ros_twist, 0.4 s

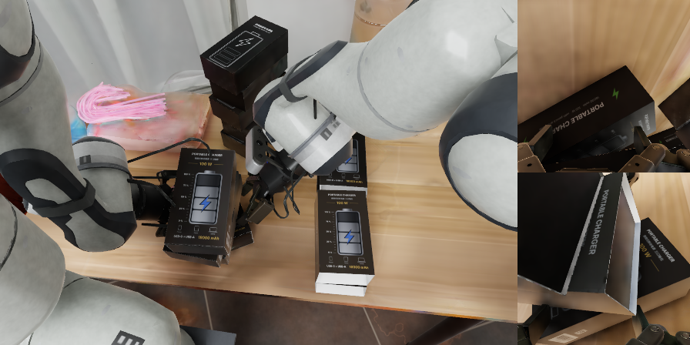R 336 212 60, -30 64 -70, 95 18 -24, 88. L 329 309 59, 40 -55 -73, 91 16 38, 88. Camera -47 51 780, 55 15 -82, 16 -98 -8

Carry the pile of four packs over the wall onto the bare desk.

right_twist: {linear: {x: 0.002, y: -0.015, z: 0.003}, angular: {x: 0.00, y: 0.00, z: 0.00}}
right_gripper: {position: 0.088}
left_twist: {linear: {x: -0.002, y: 0.011, z: 0.001}, angular: {x: -0.01, y: 0.00, z: 0.01}}
left_gripper: {position: 0.088}
